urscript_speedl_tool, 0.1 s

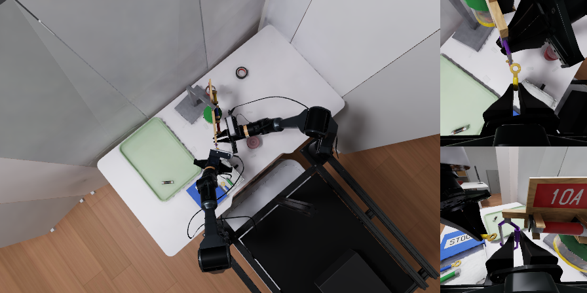R -17 1124 186, -94 26 -22, -23 0 97, 10. L -20 1134 105, 12 86 50, 97 0 -23, 9. Camera 1284, 0 99 14, 100 0 0

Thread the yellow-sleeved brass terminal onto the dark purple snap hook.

speedl(in_tool([0.000, 0.000, 0.000, 0.00, 0.00, 0.00]), a=5) # right
rq_move(255) # right
speedl(in_tool([0.030, -0.013, 0.023, 0.03, 0.18, 0.02]), a=5) # left
rq_move(255) # left
